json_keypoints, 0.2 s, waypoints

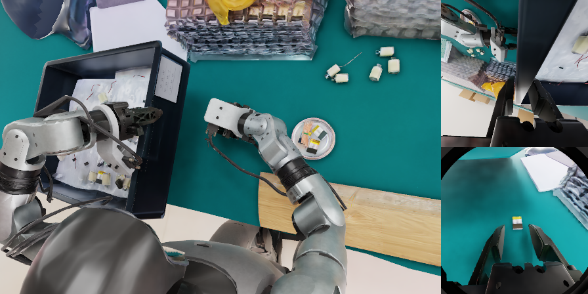R 299 106 27, 25 84 -48, 96 -29 0, 40. L 262 156 219, 39 -27 -88, 7 96 -27, 20. Camera 150 -172 703, 11 36 -93, 9 -93 -35
{"right": {"points": [268.9, 5.4, 84.9, 270.2, 114.8, 27.1, 328.2, 97.4, 27.1]}, "left": {"points": [215.0, 189.2, 324.1, 263.8, 175.4, 213.5, 260.8, 137.1, 224.2]}}

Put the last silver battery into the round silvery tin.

{"right": {"points": [276.0, 16.0, 76.2, 277.1, 125.4, 18.3, 335.0, 108.1, 18.3]}, "left": {"points": [215.6, 189.7, 324.3, 263.6, 166.5, 216.3, 262.1, 147.3, 221.6]}}
